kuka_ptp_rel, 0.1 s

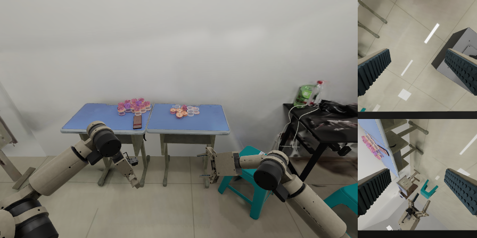R joints 138 -100 54 74 32 -66 -66, 557 -91 171, 47 63 -61, -75 -8 -65, 76. L joints -132 -102 134 -73 -24 96 6, 528 184 119, 14 -20 -97, -83 -56 0, 76. Base. Head 0 34. Camera 71 0 741, 83 -1 -56, -1 -100 0

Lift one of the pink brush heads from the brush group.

R: PTP_REL {A1 1.14, A2 -0.70, A3 -1.07, A4 -0.31, A5 2.01, A6 -0.41, A7 5.45}
